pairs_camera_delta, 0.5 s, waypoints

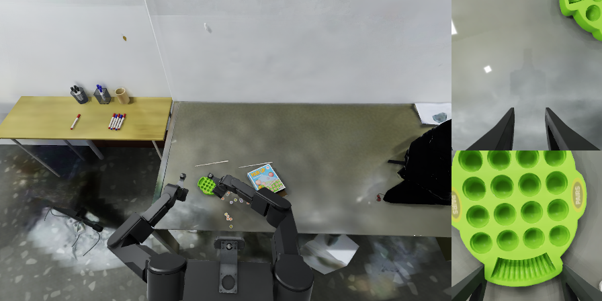R -39 232 1422, -28 37 88, 55 -70 47, 66. L -245 250 1345, 10 32 94, 95 23 -18, 28. Camera 1330, -2 -56 -83

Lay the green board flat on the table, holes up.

R: position x=-6 y=+2 z=+3 rotation rx=+0.0 ry=-0.2 rz=-0.4 grip=-36 | L: position x=+0 y=+1 z=+0 rotation rx=-0.1 ry=-0.2 rz=+0.2 grip=+1
